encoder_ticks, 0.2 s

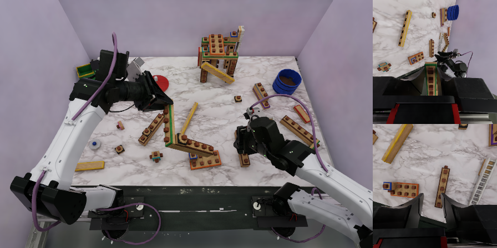R joints 38 51 35 -29 12 21, 216 -169 113, 66 25 -71, 25 -96 -11, 49. L joints -17 77 83 -52 33 -44, 276 111 293, 41 -69 -60, 6 -64 77, 31. Camera -107 49 848, 48 -1 -88, -1 -100 0
2476,2632,2447,1716,2185,2286,49,1854,2921,2990,1454,2418,1547,31

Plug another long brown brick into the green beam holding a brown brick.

2471,2672,2410,1765,2268,2314,50,1854,2921,2990,1454,2418,1547,0
